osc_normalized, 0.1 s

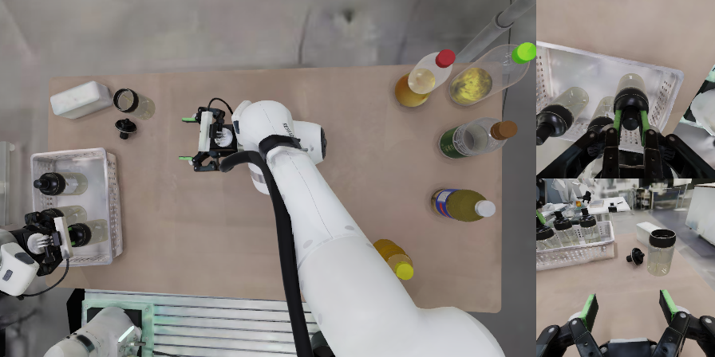R 554 106 83, 7 97 -25, 100 -8 0, 82. L 322 369 138, 0 0 -100, -97 -24 0, 22. Camera 449 -206 852, 1 14 -99, 0 -99 -14

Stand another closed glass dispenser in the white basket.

[0.062, 0.049, -0.008, -0.004, -0.001, -0.030, -1.00, 0.000, 0.000, 0.000, 0.000, 0.000, 0.000, 1.00]
